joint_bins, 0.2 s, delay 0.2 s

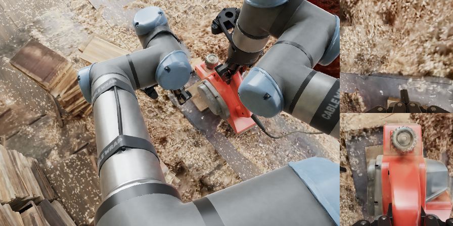R joints -45 -111 -85 -75 90 20, 540 77 167, -1 0 -100, 41 -91 0, 33. L joints -75 -109 -102 -76 79 -106, 523 218 66, -23 -25 -94, 82 48 -32, 0. Camera 194 281 811, 37 -3 -93, -9 -100 0

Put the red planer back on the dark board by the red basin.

128 132 123 130 129 129 1 128 128 128 128 128 128 0
